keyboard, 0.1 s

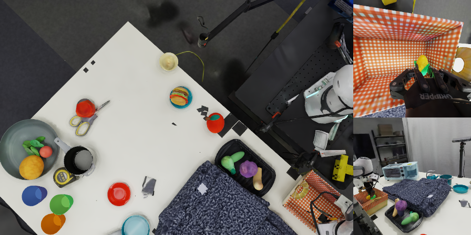R 608 1165 -271, 24 96 -11, 73 -26 -63, 31. Camera 1215, 0 99 14, 100 0 0

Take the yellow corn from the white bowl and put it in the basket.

> d1 f3 x31
